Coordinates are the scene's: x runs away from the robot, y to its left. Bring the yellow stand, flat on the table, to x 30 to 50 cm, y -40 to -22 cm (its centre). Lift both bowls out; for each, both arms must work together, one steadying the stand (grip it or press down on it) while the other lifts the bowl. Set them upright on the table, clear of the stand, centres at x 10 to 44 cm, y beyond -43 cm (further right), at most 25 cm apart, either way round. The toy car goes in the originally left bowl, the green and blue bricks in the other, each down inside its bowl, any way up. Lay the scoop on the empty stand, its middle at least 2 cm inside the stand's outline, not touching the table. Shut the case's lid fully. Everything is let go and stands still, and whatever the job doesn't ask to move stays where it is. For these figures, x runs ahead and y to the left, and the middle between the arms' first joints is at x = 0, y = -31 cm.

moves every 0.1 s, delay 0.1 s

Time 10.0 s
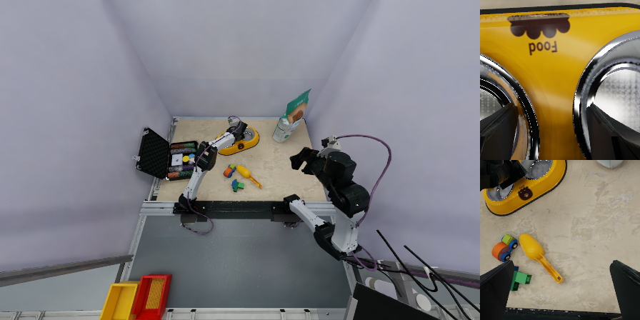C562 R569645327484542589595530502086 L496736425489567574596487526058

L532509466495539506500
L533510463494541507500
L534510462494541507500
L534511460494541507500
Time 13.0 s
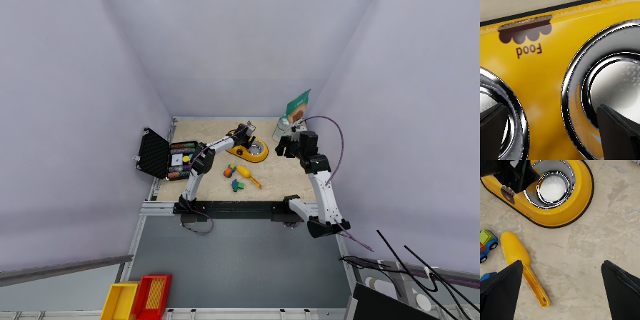C562 R558673359473558577596522517070 L516731410544569558578503437076

R468523581511479494500 L490452480505496494500
R468522580511479494500 L487459470508495491500
R468524579510479494500 L485469466511493489500
R467522580510479494500 L490473470513493487500
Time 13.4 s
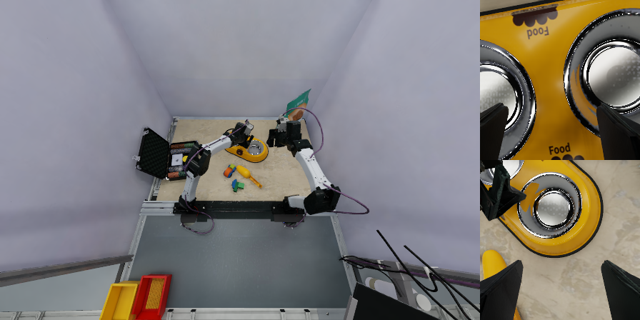C562 R551686380465561571594517530070 L512726406542570558579503439076

R466514582512479495500 L500472482514494486500
R465510583513479496500 L503472490513495487500
R459512579512479496500 L506469499512496489500
R454516574510478495500 L506468503510497491500
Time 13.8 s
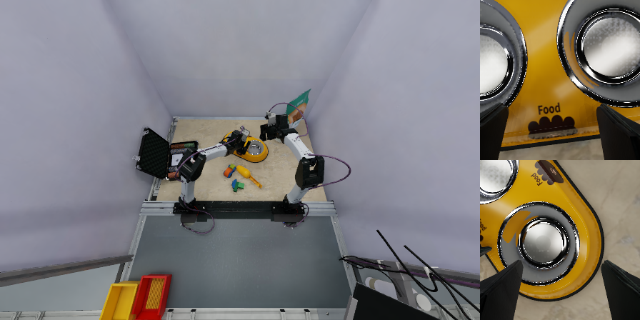C562 R542703405457565562587512547070 L507727396542564564583502444076

R443518564508478495500 L506468503508499492500
R436518555507478495500 L506470501507499493500
R435515539504481495500 L505472500506500494500
R437514526502483495500 L505473499506500494500
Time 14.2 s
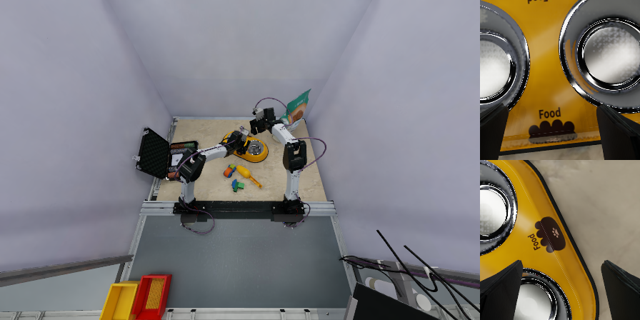C562 R529713424451565558579506561070 L508726397542561567584502445076

R448510515501486495500 L504473499506500494500
R457507509500489496500 L504473499506500494500
R471504505500492496500 L504474498506500495500
R480501503500494497500 L504474498505500495500
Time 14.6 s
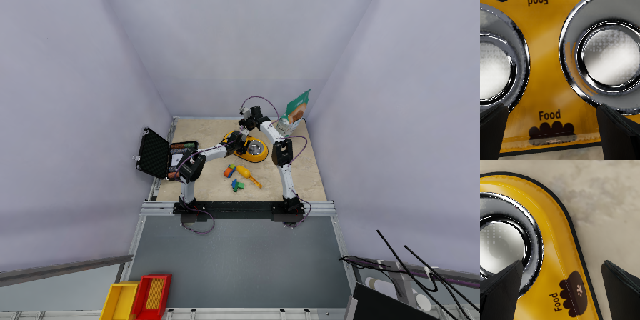C562 R510720432445567551569502572070 L508725397543561567584501445076

R490498500500496497500 L504475498505500495500
R496495499500497498500 L504475498505500495500
R498493499 L504474498505500495500
R498492500 L504475498505500495500
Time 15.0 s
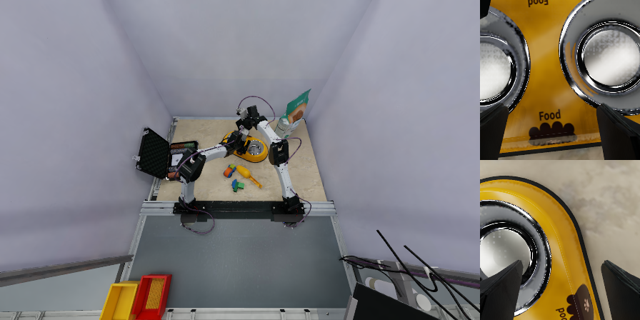C562 R506722433445569547566502575070 L508725397543561567584502445076

R498492501 L504475498505500495500
R498493501 L504475498505500495500
R498493501 L504475498505500495500
R498493501 L504475498505500495500
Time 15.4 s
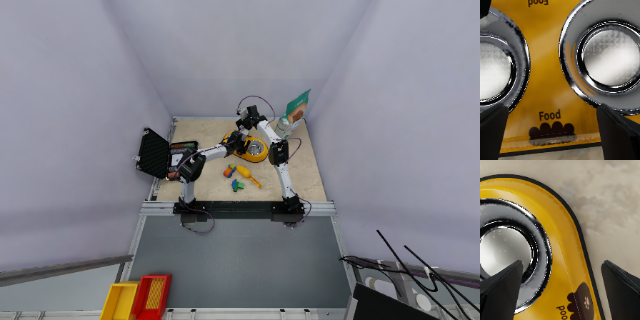C562 R506722432445569547566502575070 L508725397543560567584501445076

R498493501503499500500 L504476498505500495500
R498493501503499500500 L503482499504500496500
R498493501 L501493500
R497491502503499500500 L499503500
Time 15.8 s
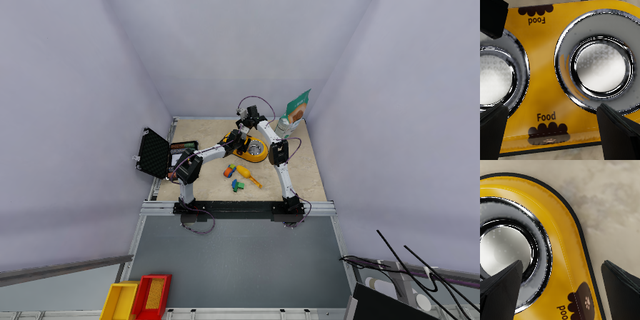C562 R506723432445570546566503575070 L509718397546555570584500445076

R497489503504499500500 L499507499
R497489503504499500500 L499506500
R497489503504499500500 L499505500
R497489503504499500500 L499505500
R497489503503499500500 L499506500
R497489503503499500500 L499506500
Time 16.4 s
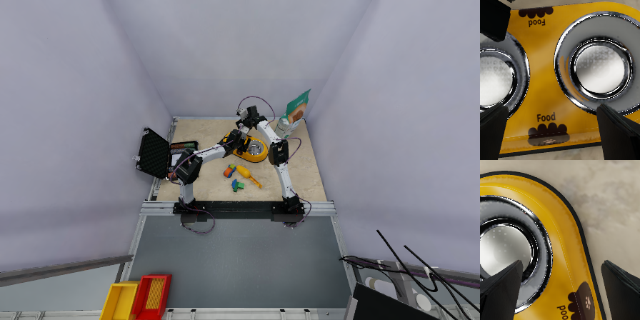C562 R506723432445570546566502575070 L509718397546554570584500445076

R498489503503499501500 L499505500
R499493502 L499506500
R500496501 L499505500
R500496501 L499506500
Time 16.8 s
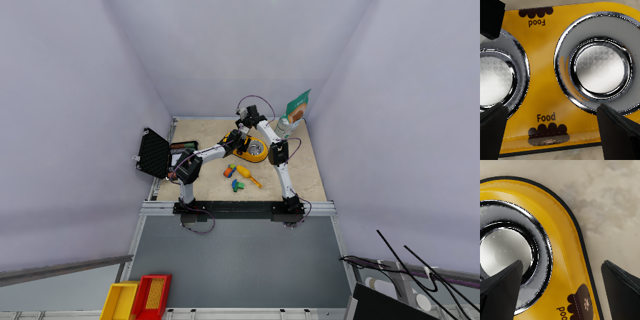C562 R505721433445569547565501576070 L509718397546554570584500445076

R500496501 L499506500
R500496501 L499506500
R500496501 L499506500
R497505501 L499506500499500501460
R494515501 L499505500499500501460
R492529501 L499505500499500501460
R491540501 L499505500499500501462
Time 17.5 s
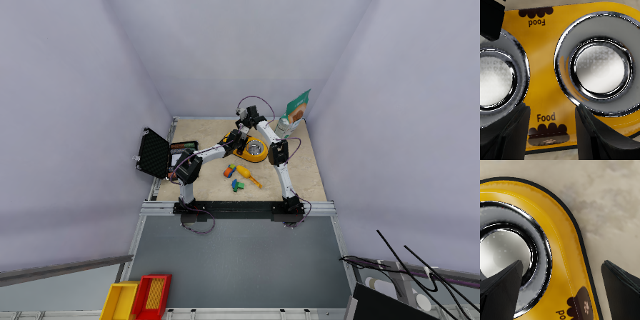C562 R505723433444569547565501576070 L509718397546554570584500445036

R493538502 L498516499499500501466
R494533505 L496527498499499501483
R497526506 L496537497
R498522506 L496541498
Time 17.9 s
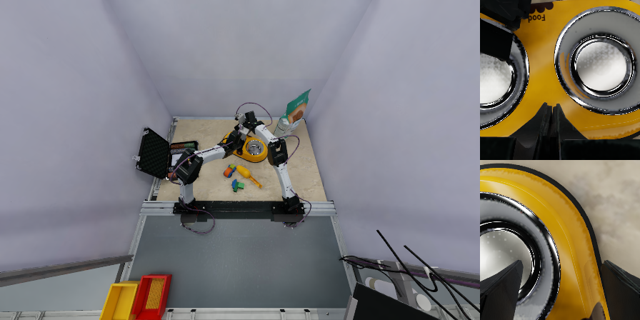C562 R503733432444569546564501577070 L509720396546555570584500445000

R499518504 L499539501
R500515502 L501539502
R500514500 L501536503
R501513500 L501533503
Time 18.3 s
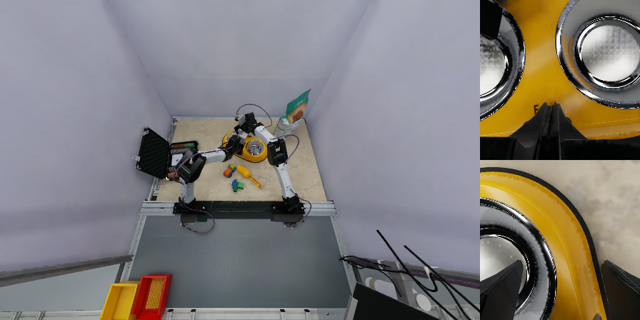C562 R502735433443567548564500576070 L508729395545555570584500446000

R501513499 L500532501
R501514499 L498536499497500502500
R501514499 L496537496495500504500
R501514499 L494537494494500505500
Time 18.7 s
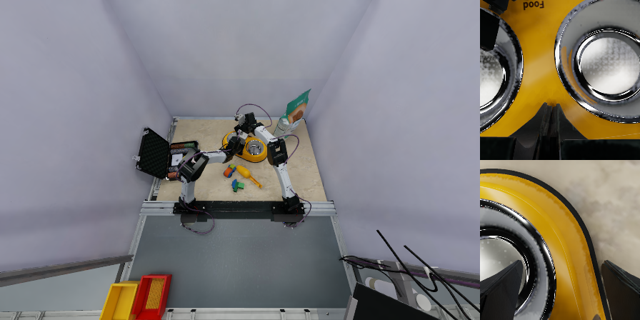C562 R502735433443567548564499576070 L509730397547549573584500446000

R501514498 L493537492492500506500
R501513498 L492537491492500506500
R501512498 L492537491491500507500
R501510498 L492537491491500507500
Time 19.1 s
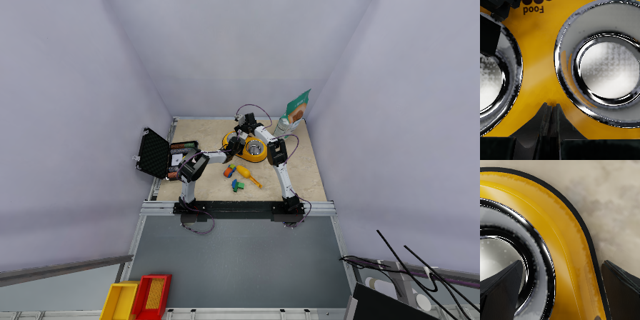C562 R502736433443567548564500576070 L510730398548547574584499446000

R501509499 L492537491491500507500
R501509499 L492537491491500507500
R501509499 L493537491491500507500
R501509499 L492537491491500507500
R501509499 L492537491491500507500
R501508499 L492537491491500507500
R501508499 L492537491491500507500
R501508499 L492537491491500507500
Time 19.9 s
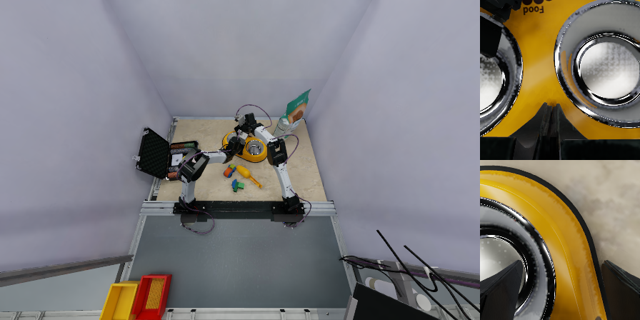C562 R502736433444567548565500576070 L510730398548547574584499446000

R501508499 L492536491491500507500
R501508499 L492536489491501507500
R501508499 L491536488490501508500
R501506499 L491536488490501508500
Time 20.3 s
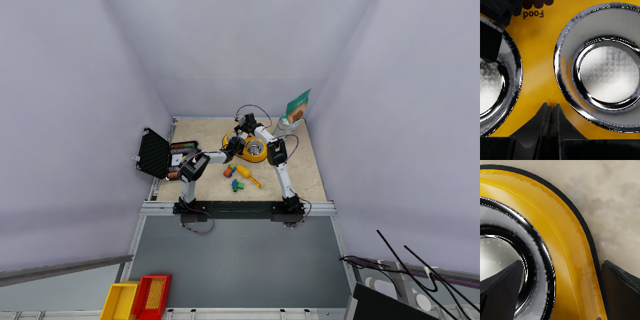C562 R502737433444567548565500576070 L511730399549545575584499446000

R501503499 L491536487490501508500
L491536487490501508500
L492536487490501508500
L491536487490501508500
R500500500500501500460 L491536487490501508500
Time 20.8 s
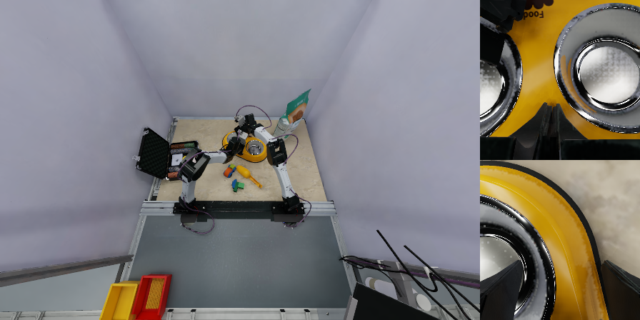C562 R502738433444568547565500576070 L511730399549545575584499446000

R500500500500501500460 L491536487490501508500
R500499500500501500460 L491536487490501508500
R500505494497500499460 L491536487490501508500
R501505495497500499461 L491534487490501508500
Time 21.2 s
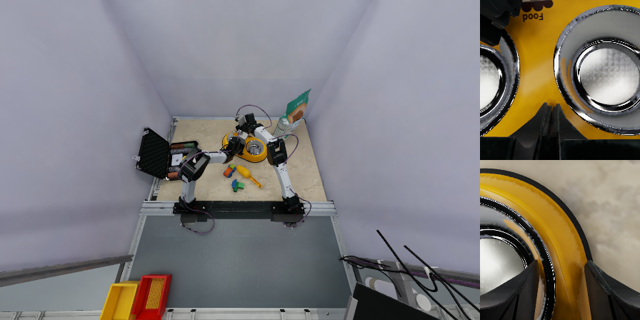C562 R502737434444566549565499576040 L511729399549544575584499446000

R501505495497500499461 L491534487490501508500
R501505495497500499490 L491534487490501508500
R501505495497500499490 L490534487490501508500
R501505495497500499490 L490534487490500508500
R500505495497500499490 L490534487490500508500
R501505495497500499490 L491534487490501508500
R501505495497500499490 L490534487490501508500
R501505495497500499490 L490534487490501508500
R501505495497500499490 L491534487490501508500
R500499494497500499490 L491534487490501508500
R499493493497500499490 L491534487490500508500
R498485492497500499490 L491534487490500508500
R498478491497500499490 L491534487490500508500
R500458489497500499490 L490534488490501508500
R502442487497500499464 L490534487490501508500
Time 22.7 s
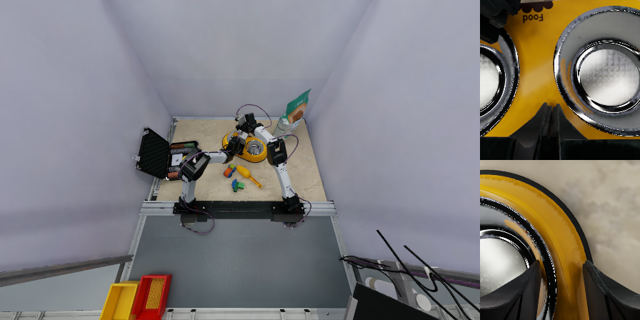C562 R502736434444567549565499576036 L511729399549544575584499446000

R504424486497500500466 L490534487490501508500
R506413486498500501471 L491534486490501508500
R516416490501500503482 L490534486490501509500
R526428492503500503492 L489534486490501509500
